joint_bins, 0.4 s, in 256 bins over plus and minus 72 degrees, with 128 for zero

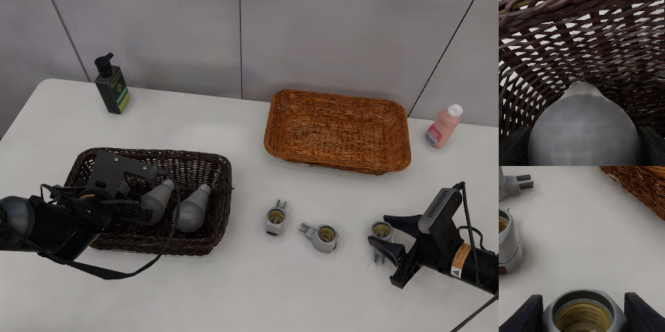R joints -29 119 -35 -87 -61 5, 320 -258 43, 50 72 -48, 84 -53 8, 46. L joints -34 97 -27 -84 -32 63, 306 243 73, 63 21 -74, 0 -96 -28, 58. Camera 0 -57 675, 56 8 -83, 15 -99 0

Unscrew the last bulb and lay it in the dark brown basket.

127 134 128 128 126 125 110 128 127 126 117 131 138 146
